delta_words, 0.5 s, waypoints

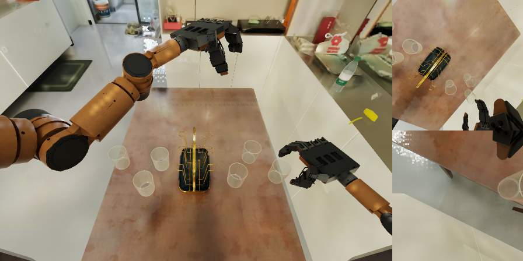R 400 656 373, -15 99 -6, -31 -10 -95, 105, tips -94 -59 160, -143 -170 148, -120 -193 145, -37 -91 42, -19 -109 35. L 106 328 611, 44 89 -12, 18 4 98, 105, tips -94 60 159, -143 171 147, -119 193 145, -37 91 43, -18 109 35. Base. Head 0 49. Camera 799, 1 74 67, 100 -2 0

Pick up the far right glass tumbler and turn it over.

R right 0 tipaway 0 close 1t501500500i500500500m501501500r500500500l500500499 L right 0 close 1t500500500i501499500m501499500r500500500l500500500 B525500500 E500500
